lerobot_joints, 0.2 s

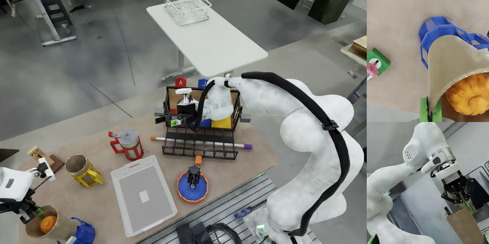R joints -18 14 26 -125 98 73 -101, 463 -86 326, -21 89 41, 77 41 -49, 83. L joints -13 -34 6 -129 1 91 63, 349 373 294, -7 -2 -100, -94 -34 7, 4. Camera 21 49 943, 53 -27 -80, -45 -89 0
{"right_j1.pos": -18.3, "right_j2.pos": 13.8, "right_j3.pos": 25.6, "right_j4.pos": -125.3, "right_j5.pos": 97.5, "right_j6.pos": 72.7, "right_j7.pos": -101.4, "right_grip.pos": 100, "left_j1.pos": -13.0, "left_j2.pos": -34.4, "left_j3.pos": 6.2, "left_j4.pos": -129.1, "left_j5.pos": 1.4, "left_j6.pos": 91.4, "left_j7.pos": 63.1, "left_grip.pos": 5}

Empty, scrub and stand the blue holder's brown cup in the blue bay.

{"right_j1.pos": -18.3, "right_j2.pos": 13.8, "right_j3.pos": 25.6, "right_j4.pos": -125.3, "right_j5.pos": 97.5, "right_j6.pos": 72.7, "right_j7.pos": -101.4, "right_grip.pos": 100, "left_j1.pos": -13.1, "left_j2.pos": -33.9, "left_j3.pos": 5.9, "left_j4.pos": -126.6, "left_j5.pos": 0.7, "left_j6.pos": 89.9, "left_j7.pos": 63.0, "left_grip.pos": 0}
